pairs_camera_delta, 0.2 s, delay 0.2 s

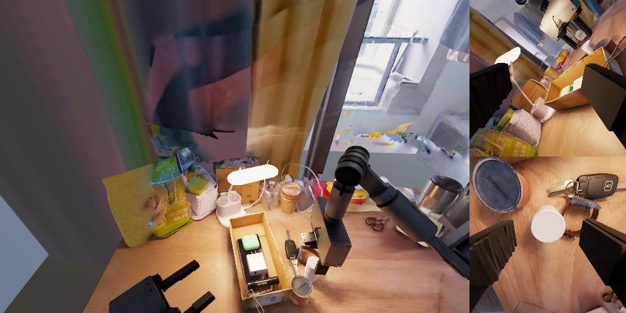R 229 278 619, 0 82 57, 8 -57 82, 66. L -78 281 498, 78 -39 48, 40 91 8, 72. Base. Camera 688, 0 -82 -57

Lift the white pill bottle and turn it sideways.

R: position x=+0 y=+5 z=+3 rotation rx=+0.1 ry=+0.0 rz=-0.1 grip=-7 | L: position x=+0 y=+0 z=+0 rotation rx=+0.0 ry=+0.0 rz=+0.1 | base forward=+0 left=+0 turn_left=+0.0
